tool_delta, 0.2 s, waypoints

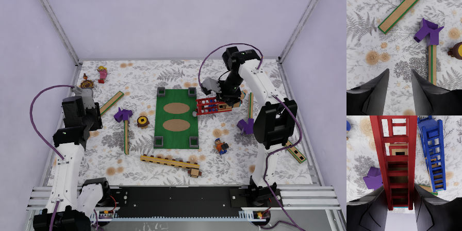R 227 795 538, -21 98 -3, -9 1 100, 31. L -323 772 439, -8 64 76, 99 1 10, 33. Camera 944, -1 86 51, 100 1 0

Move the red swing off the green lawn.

R473502518506505468469 L500500500500500500499
